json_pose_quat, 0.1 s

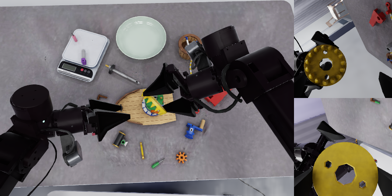R 294 -10 286, -16 85 -50, -22 -53 -82, 76. L 274 75 269, 23 -94 -26, 46 34 -82, 86. Camera 148 13 748, 32 0 -95, 0 -100 0
{"right": {"position": [0.294, -0.010, 0.286], "rotation": [0.483, -0.864, 0.058, 0.127], "gripper": 0.076}, "left": {"position": [0.274, 0.075, 0.269], "rotation": [0.238, 0.125, 0.783, -0.561], "gripper": 0.086}}

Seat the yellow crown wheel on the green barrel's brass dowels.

{"right": {"gripper": 0.035}, "left": {"position": [0.276, 0.064, 0.294], "rotation": [0.293, 0.214, 0.739, -0.568], "gripper": 0.088}}
